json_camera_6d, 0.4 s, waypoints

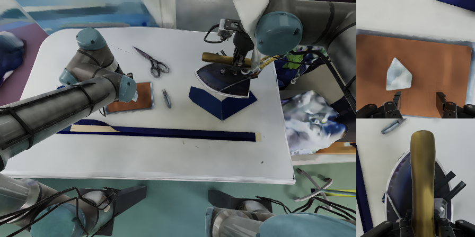R 206 -196 609, 2 32 95, 23 -92 31, 34. L -264 -143 795, 2 33 94, -98 21 -6, 57. Camera 746, -2 -32 -95
{"right": {"position": [0.206, -0.196, 0.609], "rotation": [-0.973, -0.211, 0.096, 0.230, -0.923, 0.309], "gripper": 0.034}, "left": {"position": [-0.264, -0.143, 0.795], "rotation": [0.217, 0.922, -0.322, -0.976, 0.210, -0.057], "gripper": 0.057}}

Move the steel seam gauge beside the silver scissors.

{"right": {"position": [0.207, -0.196, 0.608], "rotation": [-0.973, -0.210, 0.092, 0.229, -0.922, 0.312], "gripper": 0.000}, "left": {"position": [-0.225, -0.127, 0.795], "rotation": [0.180, 0.929, -0.324, -0.983, 0.176, -0.045], "gripper": 0.056}}
